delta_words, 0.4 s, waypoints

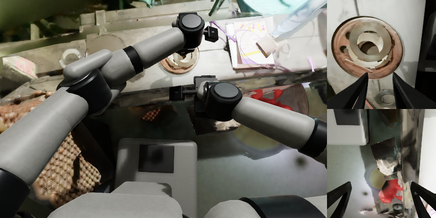R 110 607 150, -1 100 -1, 2 1 100, 89. L 53 630 360, 0 100 2, 2 2 -100, 37. Camera 744, -3 98 20, 100 3 0

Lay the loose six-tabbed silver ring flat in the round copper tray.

R right 0 L down 2 near 2 tipnear 1 ccw 1 tipleft 1 open 1
